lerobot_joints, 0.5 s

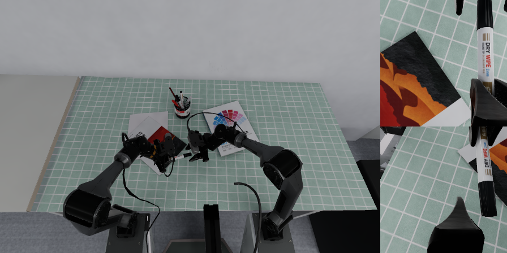R joints 36 106 -73 42 56 -93, 260 43 120, -21 62 -76, 95 30 -2, 50. L joints -19 73 -46 -31 50 76, 233 135 119, 12 -44 -89, -96 -28 2, 14. Camera -101 33 949, 52 1 -86, 2 -100 0
{"right_j1.pos": 35.9, "right_j2.pos": 106.1, "right_j3.pos": -72.8, "right_j4.pos": 42.1, "right_j5.pos": 56.3, "right_j6.pos": -92.7, "right_grip.pos": 51, "left_j1.pos": -19.2, "left_j2.pos": 73.5, "left_j3.pos": -45.6, "left_j4.pos": -31.4, "left_j5.pos": 50.0, "left_j6.pos": 75.8, "left_grip.pos": 14}

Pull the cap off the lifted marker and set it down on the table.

{"right_j1.pos": 36.9, "right_j2.pos": 106.7, "right_j3.pos": -72.6, "right_j4.pos": 42.5, "right_j5.pos": 54.6, "right_j6.pos": -91.9, "right_grip.pos": 0, "left_j1.pos": -19.1, "left_j2.pos": 73.5, "left_j3.pos": -45.5, "left_j4.pos": -31.5, "left_j5.pos": 50.0, "left_j6.pos": 76.2, "left_grip.pos": 0}
